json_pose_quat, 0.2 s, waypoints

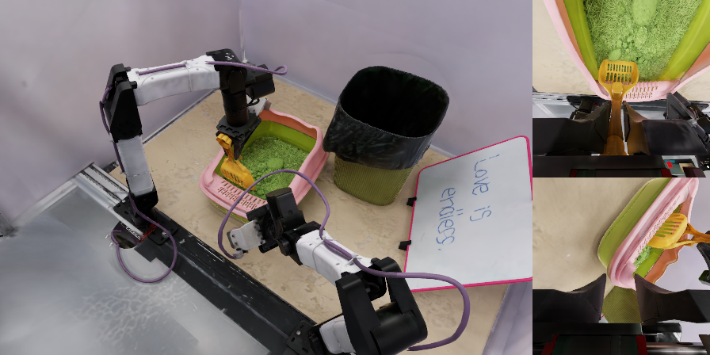R 185 -13 96, 28 66 -70, 28 64 71, 52. L 235 164 177, 6 0 -100, 12 -99 1, 24. Camera -272 -337 938, 50 39 -78, 61 -79 0
{"right": {"position": [0.185, -0.013, 0.096], "rotation": [0.078, 0.187, 0.903, 0.379], "gripper": 0.052}, "left": {"position": [0.235, 0.164, 0.177], "rotation": [0.004, 0.998, 0.058, 0.030], "gripper": 0.024}}

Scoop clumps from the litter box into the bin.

{"right": {"rotation": [0.081, 0.188, 0.902, 0.379], "gripper": 0.046}, "left": {"position": [0.240, 0.162, 0.166], "rotation": [-0.008, 0.983, 0.082, 0.167], "gripper": 0.000}}
